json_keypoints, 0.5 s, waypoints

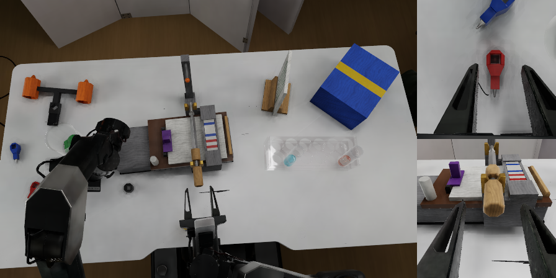R 270 43 117, 100 6 0, 6 -100 -5, 50. L 342 350 52, 0 58 -82, 100 1 1, 44. Camera 159 29 895, 30 -2 -95, -6 -100 0
{"right": {"points": [150.3, 36.8, 116.0, 268.2, 78.5, 118.3, 272.1, 8.5, 114.9]}, "left": {"points": [341.9, 280.6, 150.0, 374.3, 350.1, 52.3, 309.8, 349.2, 51.5]}}

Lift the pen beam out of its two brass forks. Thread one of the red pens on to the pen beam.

{"right": {"points": [200.4, 38.4, 108.2, 318.6, 79.1, 110.1, 322.0, 9.6, 107.1]}, "left": {"points": [339.7, 294.7, 113.9, 371.1, 364.3, 16.0, 306.9, 363.5, 15.9]}}
